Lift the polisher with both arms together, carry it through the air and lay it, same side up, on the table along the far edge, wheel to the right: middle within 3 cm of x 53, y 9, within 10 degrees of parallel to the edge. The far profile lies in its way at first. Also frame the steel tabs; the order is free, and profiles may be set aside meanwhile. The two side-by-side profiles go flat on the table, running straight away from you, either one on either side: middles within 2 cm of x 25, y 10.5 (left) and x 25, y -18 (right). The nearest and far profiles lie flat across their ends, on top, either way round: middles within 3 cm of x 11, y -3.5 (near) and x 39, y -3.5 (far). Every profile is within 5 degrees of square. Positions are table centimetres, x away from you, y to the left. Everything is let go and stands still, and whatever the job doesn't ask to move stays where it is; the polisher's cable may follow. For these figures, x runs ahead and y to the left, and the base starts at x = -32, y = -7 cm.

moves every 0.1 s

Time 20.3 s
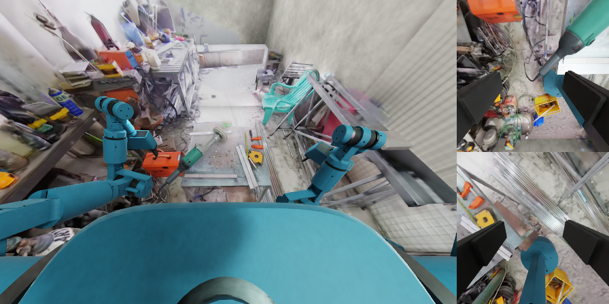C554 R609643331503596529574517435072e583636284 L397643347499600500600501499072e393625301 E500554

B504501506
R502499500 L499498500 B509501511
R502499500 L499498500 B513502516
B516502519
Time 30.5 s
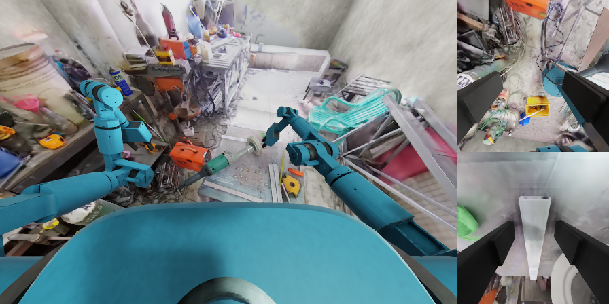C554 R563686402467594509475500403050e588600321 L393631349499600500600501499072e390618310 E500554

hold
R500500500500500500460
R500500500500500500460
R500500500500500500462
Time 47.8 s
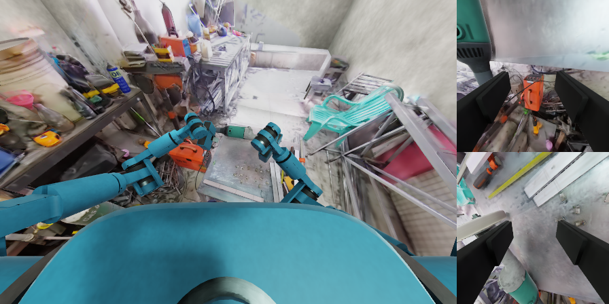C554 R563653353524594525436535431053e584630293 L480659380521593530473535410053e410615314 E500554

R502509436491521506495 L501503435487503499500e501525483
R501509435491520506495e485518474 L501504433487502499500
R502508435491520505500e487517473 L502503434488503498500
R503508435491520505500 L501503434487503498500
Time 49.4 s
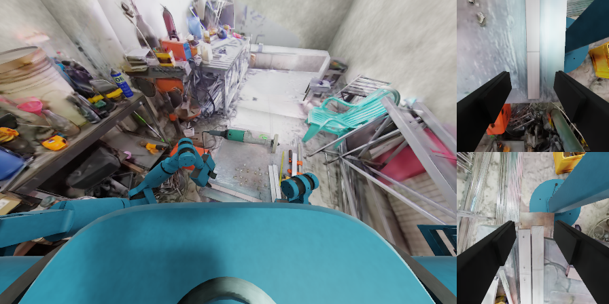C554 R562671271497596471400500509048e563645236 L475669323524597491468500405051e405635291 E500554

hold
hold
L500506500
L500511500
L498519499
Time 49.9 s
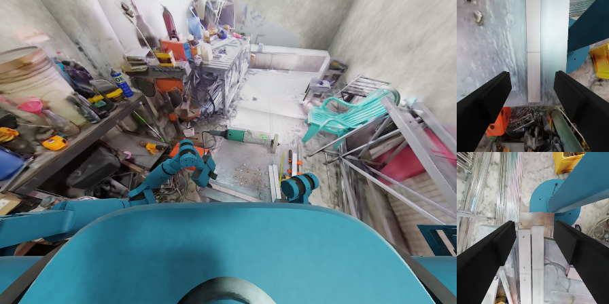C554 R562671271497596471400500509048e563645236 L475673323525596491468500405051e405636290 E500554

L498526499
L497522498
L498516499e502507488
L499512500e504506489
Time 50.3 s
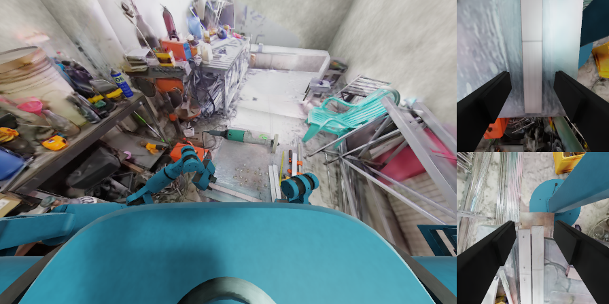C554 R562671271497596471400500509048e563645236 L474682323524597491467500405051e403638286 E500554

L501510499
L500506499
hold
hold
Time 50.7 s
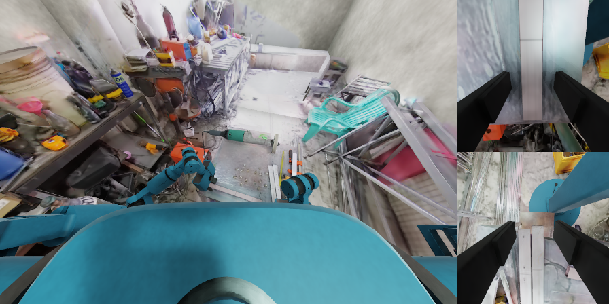C554 R562671271497596471400500509048e563645236 L474684323524597491468499405051e404639284 E500554

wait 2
L500501500
L500502500
L500502500
L500502500
L500503500
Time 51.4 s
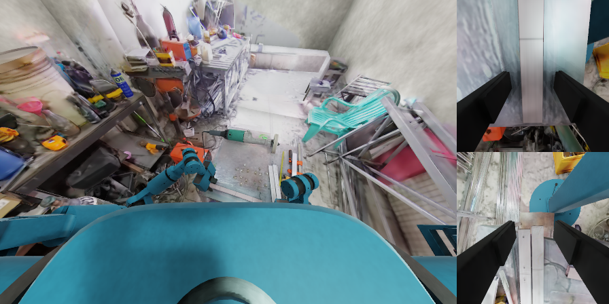C554 R562671271497596471400500509047e563645236 L475685323524597491468500405051e404639284 E500554

L500503500e504503494
L500502500e504503494
L501502499
L500502500
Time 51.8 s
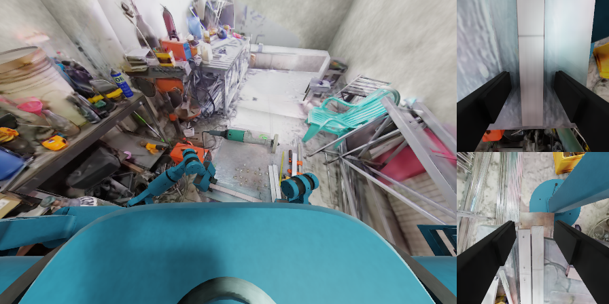C554 R562671271497596471400500509047e563645236 L474686323524597491468499405051e405640283 E500554

L500502500
L500502500
L500500500
hold
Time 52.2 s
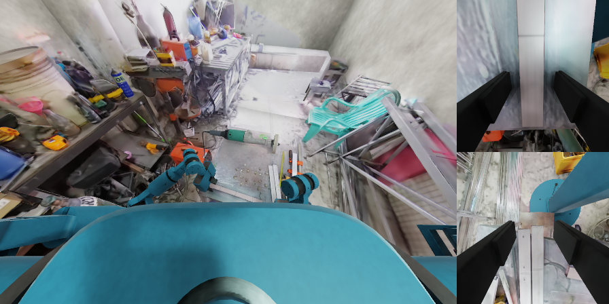C554 R562671271497596471400500509047e563645236 L474686323524597491467500405051e405640283 E500554

hold
L499499500
L499498500
hold
L500499500500500500460
L500498500500500500460
L500499500500500500462
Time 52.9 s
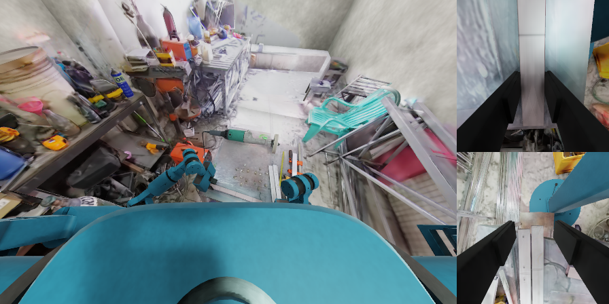C554 R562671271497596471400500509047e563645236 L474686323524597491467499405026e405640283 E500554

L500500500500500500475
L500499500500500500475
L500499500500500500475
L500493500
L500486500
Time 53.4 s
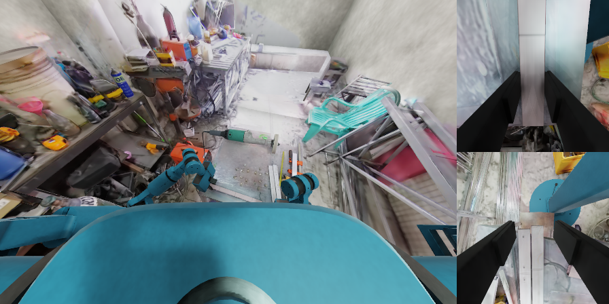C554 R562671271497596471400500509047e563645236 L474684322524597491468499405026e405640283 E500554

L501484500
L500485500
L500491501
L501497501
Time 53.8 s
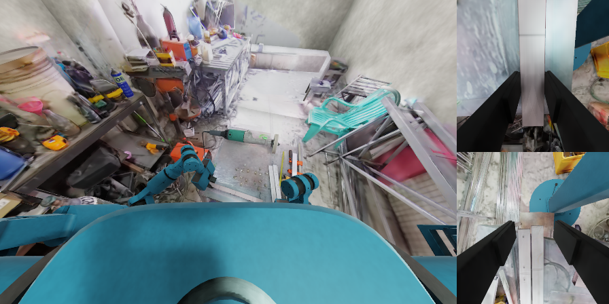C554 R562671271497596471400500509047e563645236 L474680322524597491467499405026e406639285 E500554

hold
hold
L500499503500504500490
L500499507500509500490
R498506497 L498499515500517500490
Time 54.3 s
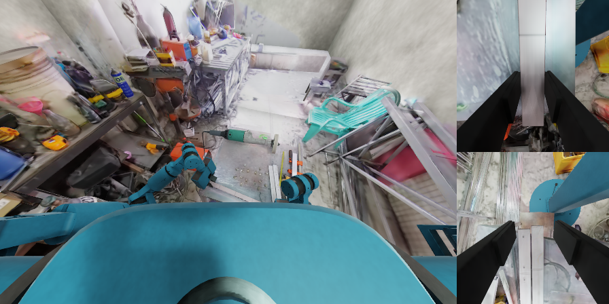C554 R562671271497596471400499509047e564645235 L474679324523596488457499410026e406636289 E500554

R497512494 L497498521500524500490
R496520490 L495497527501530501490
R495525487e516503473 L495496530501535501490
R497521490e519504481 L495495532501535500490
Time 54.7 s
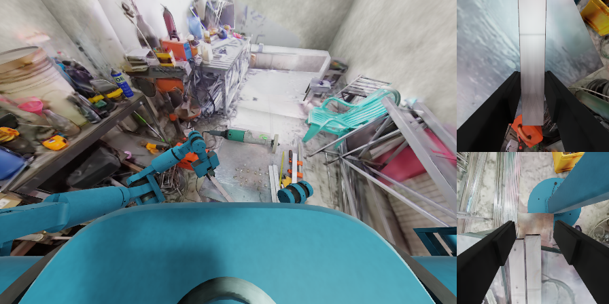C554 R559680267496596471400499510047e567646227 L472679336515597479419500441026e406623304 E500554

R501516496 L495496532501534500490
R501511502 L496496531500535501490
R501507507 L496495532500535501490
R501503510e513504512 L497495528501530501490e528469515
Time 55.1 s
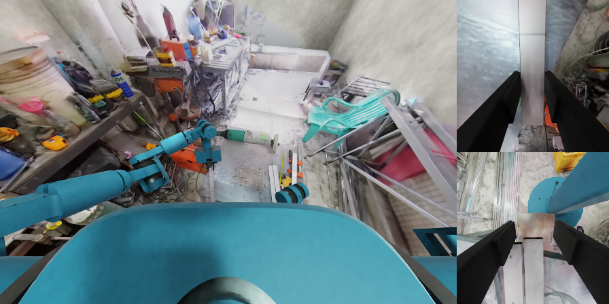C554 R559684268496596471400499510047e570647226 L470678349502597474400500492026e414607316 E500554

R501500511e515505515 L496496524501526501490e527475509
R503500512 L500498514500518500490
R502500512 L499498510500510500490
R501500506501500500460 L499499505500505500490
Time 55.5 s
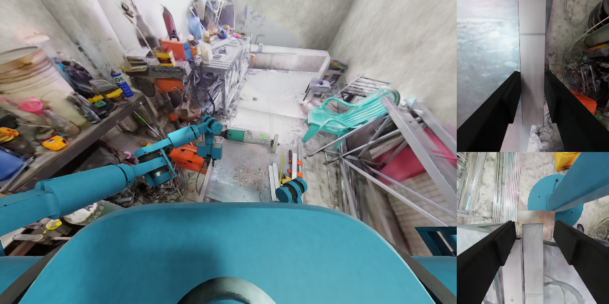C554 R560684273496596471400499510041e574648231 L469677355496597475401500516026e421600319 E500554

R500500500501500500460e512502503 L500499501
R500500499500499500465e512502503
R501500500500499500475 Le502503497
R500500500500500500475 Le502504497
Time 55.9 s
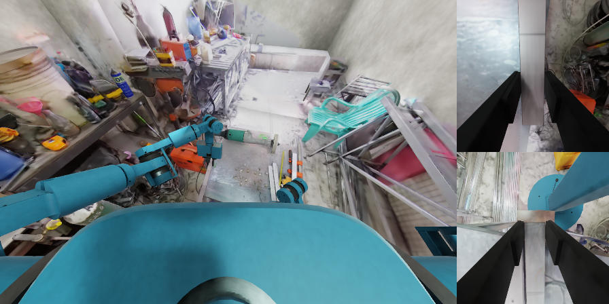C554 R560684273496596471400499509026e576649232 L469676355495597475401499516026e422600319 E500554

R501500500500500500475
R501491500
R500483500
R499482501
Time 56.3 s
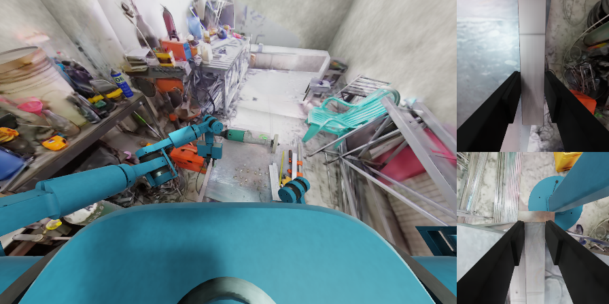C554 R560680272497596471400499509026e575648234 L469676355495597475401500516026e422600319 E500554

R499482502
R499489502e502500510
R499497501e505501505
hold
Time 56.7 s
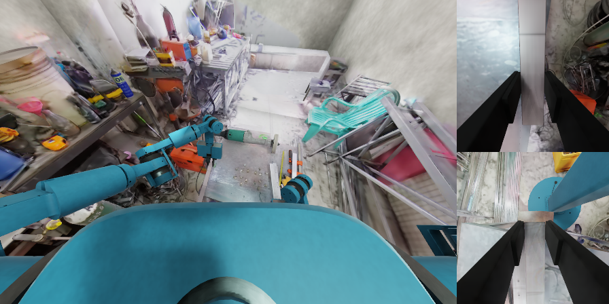C554 R560677273496596471400499509026e575648237 L469676355495597475401499516026e423600319 E500554

hold
hold
R493500503
R486500506500501500490
R473499512500502500490
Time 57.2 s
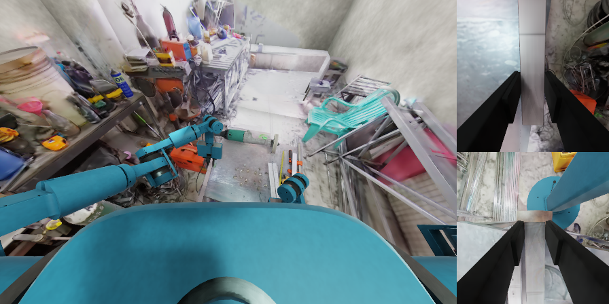C554 R556677275496596471401499510026e572647238 L469676355495597475401500516026e423600319 E500554

R462499518500503500490
R453499522500504500490e478491523
R445499524500504500490e483491530
R445498526500504500490
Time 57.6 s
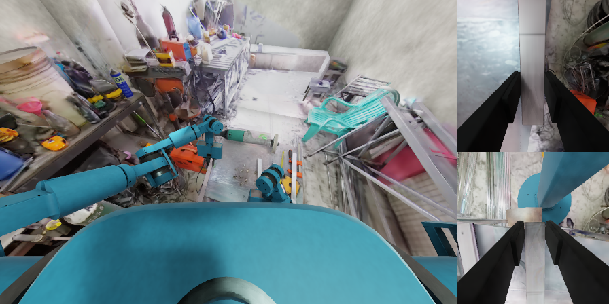C554 R534677284494596471401499517025e564644249 L469676355495597475401500516026e423600319 E500554

R444498527500503500490
R445499527500503500490
R447499527501504499490
R446499527501505499490
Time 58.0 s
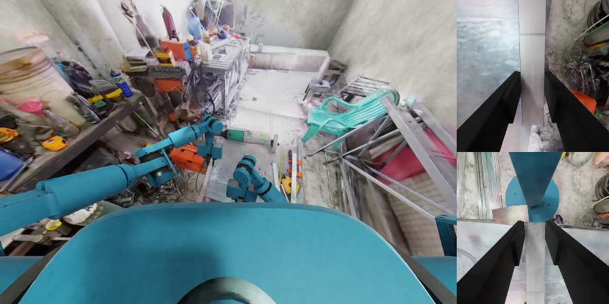C554 R509676295492595471403499523025e561637269 L469676355495597475401500516026e423600319 E500554

R446498527501504500490e499469561
R452498526501503500490e499464559
R458499526501503499490
R469502519501503499490
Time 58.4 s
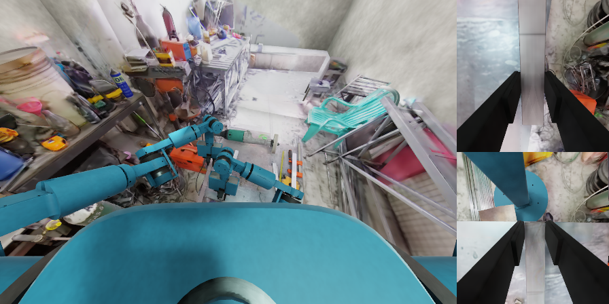C554 R487676304490595471404499528025e559623291 L469676355495597475401500516026e423600319 E500554

R479504514e496468532
R489508509e498479520
R496511507
R498513502
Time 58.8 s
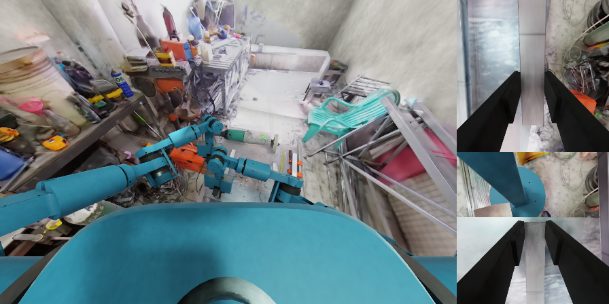C554 R483680307491596472404499529025e558616298 L469676355495597475401500516026e423600319 E500554

R500512500
R500507500e503496505
Re503495506
R502500502
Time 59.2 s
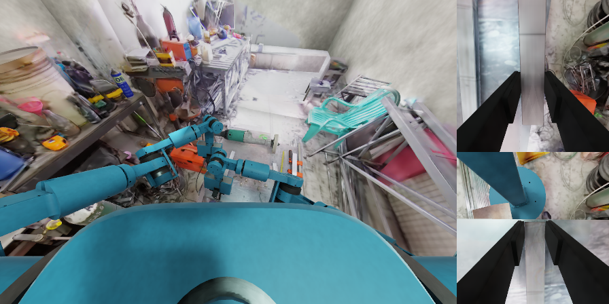C554 R482683306491595472404499529025e558615298 L469676355495597475401500516026e423600319 E500554

hold
hold
hold
R500500500500501499522
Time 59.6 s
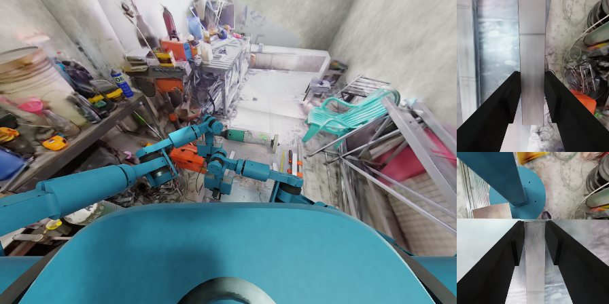C554 R482683306491595472404499529028e558615298 L469676355495597475401500516026e423600319 E500554

R500500500500501500522
R500500500500500500516
hold
hold
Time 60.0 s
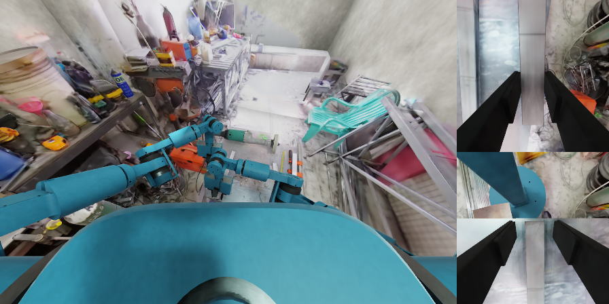C554 R482683306491596472405500530046e558615299 L469676355495597475401500516026e423600319 E500554

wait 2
R500491500
R500484500
R512480508502499500500
R525478515504498500500e526493519
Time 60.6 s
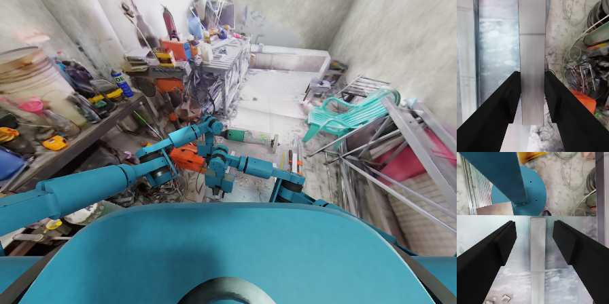C554 R486676308491596474404499528046e562614301 L469676355495597475401500516026e423600319 E500554

R541487524506497499500e539497520
R555497531508497498500
R556499532508497498500
R558499533508497498500
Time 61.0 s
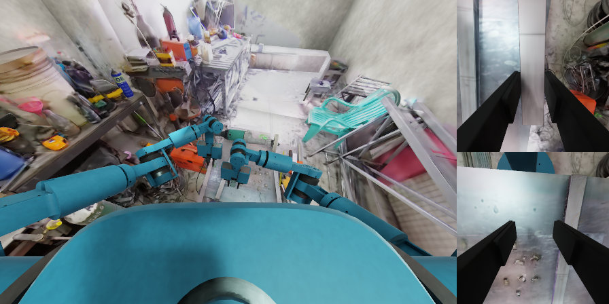C554 R508674321495599484403499523046e580614308 L469676355495597475401500516026e423600319 E500554

R556499532508497499495
R558500532508497498495e544509497
R558500532508497498500e541510493
R555500530507497499500
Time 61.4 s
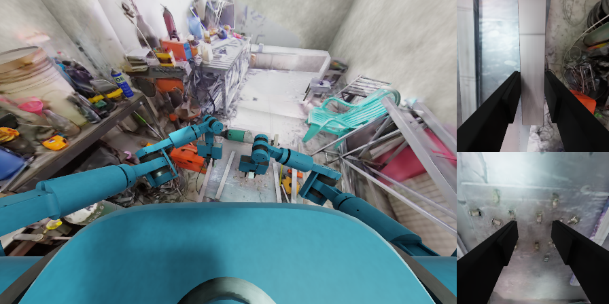C554 R532673335497600497402498517042e599616308 L469676355495597475401500516026e423600319 E500554

R558499531507497498500
R557499531508497498500
R558499531508498498500e539504487
R558499531508497498500e535506484
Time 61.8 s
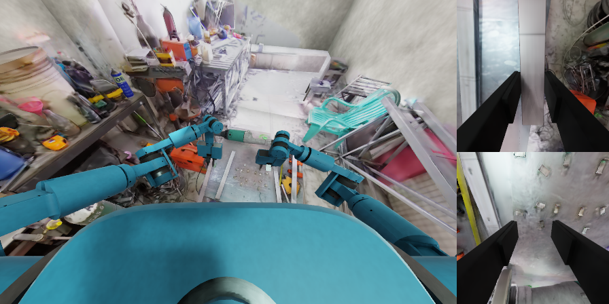C554 R556673350499600509401498511042e618616305 L469676355495597475401500516026e423600319 E500554

R550500526507497499500
R545499523506499499500
R531499516504499499500
R519500509
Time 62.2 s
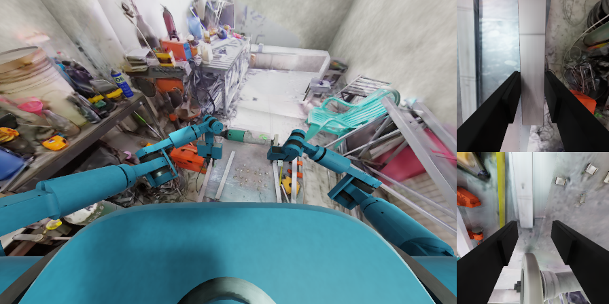C554 R572673358500599517400499508042e629615301 L469676355495597475401500516026e423600319 E500554

R509500505e502503496
R503500502e498504497
hold
hold
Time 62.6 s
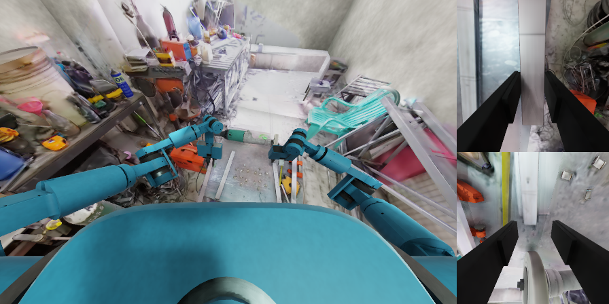C554 R574672359500598517400499508042e629616300 L469676355495597475401500516026e423600319 E500554

hold
R501509499
R502517499
R503521499
R504523499
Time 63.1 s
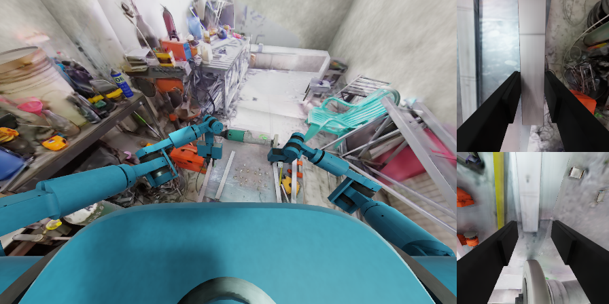C554 R574680359500598517400498508042e629618298 L469676355495597475401500516026e423600319 E500554

R503520499
R501515499e495510492
R500507499501500499460e495507494
R499502499500501500460
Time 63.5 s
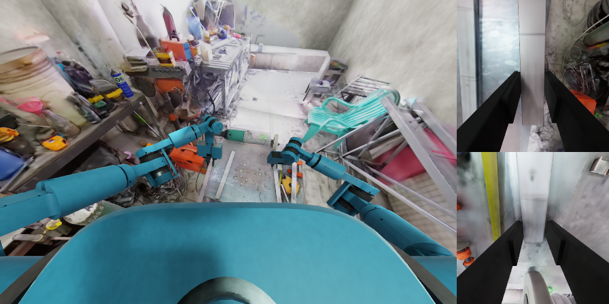C554 R575685359501598518400499509027e628621295 L469676355495597475401500516026e423600319 E500554

R500500500500500500471
R500500500500500500474
R500500500500500500474
R500500500500500500474
R500493500
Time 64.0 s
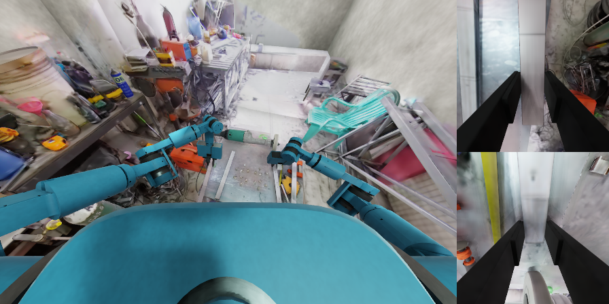C554 R575685359501598518400499509026e628621295 L469676355495597475401500516026e423600319 E500554

R500486500
R499490501
R500497500
hold
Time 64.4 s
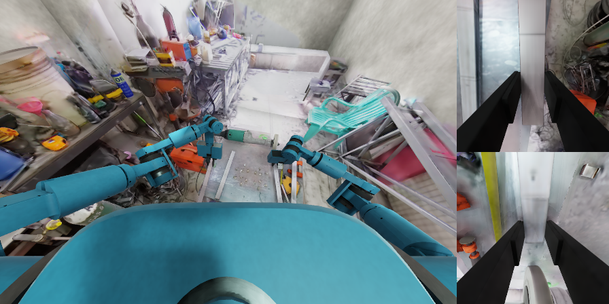C554 R575682359501598518400499509026e628620296 L469676355495597475401500516026e423600319 E500554

hold
hold
hold
R499500503500504500490
R499500506500509500490
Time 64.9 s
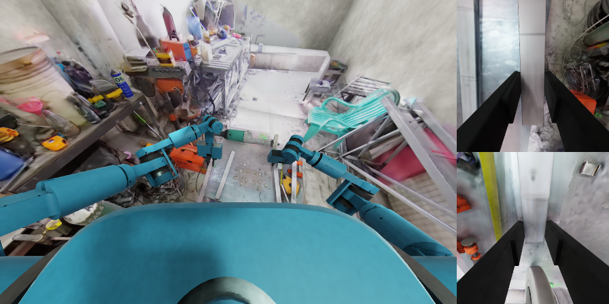C554 R575682359502598517401499513026e628621297 L469676355495597475401500516026e423600319 E500554

R499501508500513500490
R499501509500515500490
R499505506500509500490
R498508503
